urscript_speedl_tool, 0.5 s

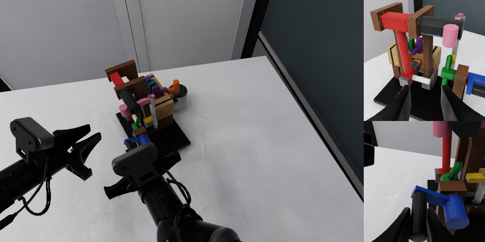R -111 457 235, -48 33 81, 86 -1 51, 14. L -206 422 264, 57 25 78, 81 1 -59, 30. Camera 646, 0 81 58, 100 0 0

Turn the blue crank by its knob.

speedl(in_tool([0.027, 0.076, -0.007, 0.00, 0.00, 0.00]), a=5) # right
rq_move(255) # right
speedl(in_tool([0.000, 0.000, 0.000, 0.00, 0.00, 0.00]), a=5) # left
rq_move(182) # left
